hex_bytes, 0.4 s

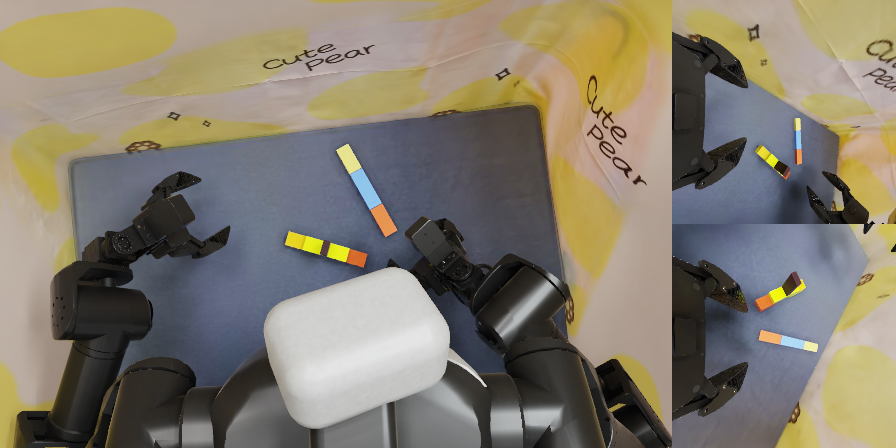R 135 1177 61, -32 88 36, 74 0 67, 92. L -220 1100 129, 51 76 41, 52 12 -85, 92. Camera 1255, 0 100 8, 100 0 0

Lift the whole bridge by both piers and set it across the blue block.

8357698368687D17230008108E28C17167A5923000
